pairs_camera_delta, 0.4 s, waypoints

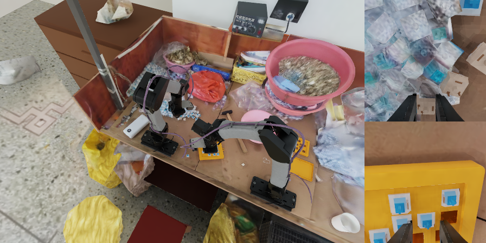R 133 139 978, -2 42 91, -6 -91 42, 20. L -32 -35 1100, -1 55 84, 41 77 -49, 13. Camera 928, 0 -54 -84

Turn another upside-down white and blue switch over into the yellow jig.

R: position x=+0 y=-2 z=-5 rotation rx=-0.3 ry=+0.2 rz=-0.1 grip=-1 | L: position x=-1 y=+2 z=-1 rotation rx=+0.0 ry=+0.3 rz=+0.4 grip=-13
